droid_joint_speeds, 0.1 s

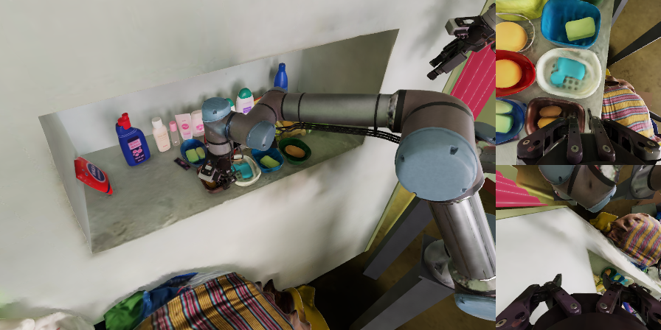R joints 59 -144 114 -84 -76 -26, 264 -149 322, 47 -1 -88, 2 100 1, 88. L joints 90 -52 68 -105 -90 -61, 737 354 32, 0 0 -100, -88 47 0, 21. Camera 393 834 757, 32 -60 -73, -88 -47 0

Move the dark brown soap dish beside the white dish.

[0.00, 0.00, 0.00, 0.00, 0.00, 0.00, 0.00, 0.03, -0.47, 0.54, -0.23, -0.13, 0.03, 0.62]
